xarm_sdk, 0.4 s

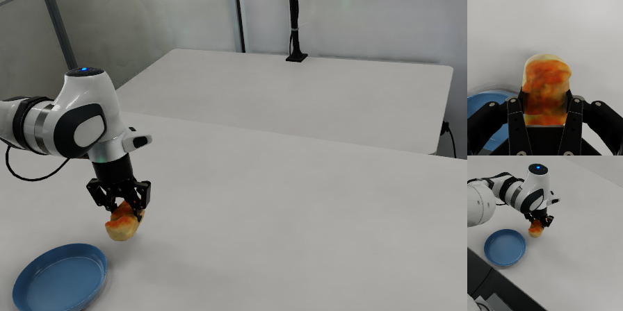R 480 39 84, -4 1 -100, 32 -95 -2, 51. Camera -13 -629 731, 68 49 -55, 51 -85 -12
arm.set_servo_cartesian([479.7, 39.3, 84.3, -178.8, 1.9, 18.9])
arm.set_gripper_position(490)

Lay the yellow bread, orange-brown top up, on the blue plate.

arm.set_servo_cartesian([415.3, 59.7, 83.8, -179.6, 0.1, 17.9])
arm.set_gripper_position(489)
